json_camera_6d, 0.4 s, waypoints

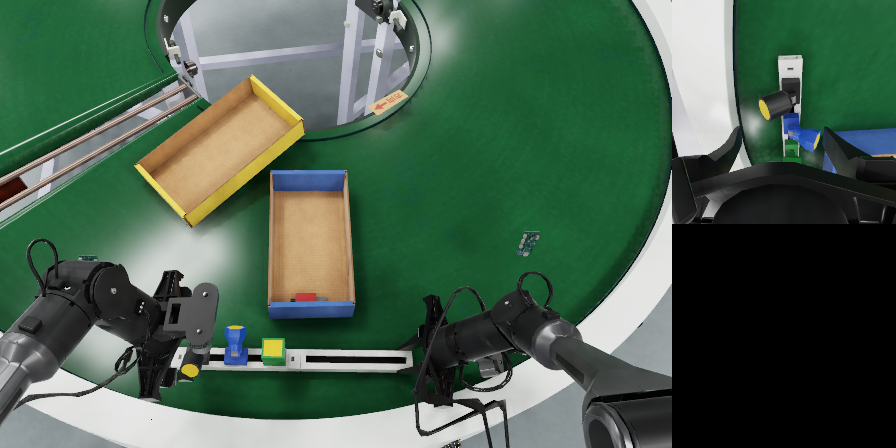R 108 212 841, -60 40 69, -1 -87 49, 30. L -203 168 739, 25 47 85, 4 -88 48, 77. Camera 850, 5 -48 -88
{"right": {"position": [0.108, 0.212, 0.841], "rotation": [-0.801, -0.286, -0.526, -0.013, -0.870, 0.493], "gripper": 0.030}, "left": {"position": [-0.203, 0.168, 0.739], "rotation": [-0.968, 0.087, 0.236, 0.038, -0.878, 0.478], "gripper": 0.077}}

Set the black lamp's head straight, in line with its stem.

{"right": {"position": [0.112, 0.213, 0.844], "rotation": [-0.815, -0.262, -0.517, -0.019, -0.879, 0.476], "gripper": 0.000}, "left": {"position": [-0.203, 0.168, 0.739], "rotation": [-0.955, 0.134, 0.264, 0.006, -0.882, 0.471], "gripper": 0.077}}
